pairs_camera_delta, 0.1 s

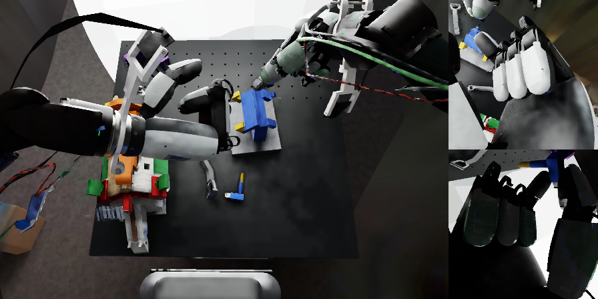R 74 -131 628, -93 10 36, -28 47 -84, 10, tips 40 89 66, 43 56 73, 23 76 1, 39 72 -12, 53 71 -25. L -24 -100 513, 17 -58 80, 81 54 22, 21, tips 33 -96 75, 36 -53 81, 15 -76 10, 30 -76 -4, 44 -76 -15. Camera 700, -3 -39 -92

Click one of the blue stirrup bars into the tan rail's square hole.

R: position x=-10 y=+2 z=-30 rotation rx=-5.1 ry=-9.0 rz=+11.0 grip=-10 thumb thumb_x=+0 thumb_y=+0 thumb_z=+0 index index_x=+0 index_y=+0 index_z=+0 | L: position x=+1 y=+1 z=+1 rotation rx=-0.2 ry=-0.2 rz=+0.3 grip=-2 thumb thumb_x=+0 thumb_y=+1 thumb_z=+0 index index_x=+0 index_y=-1 index_z=+0
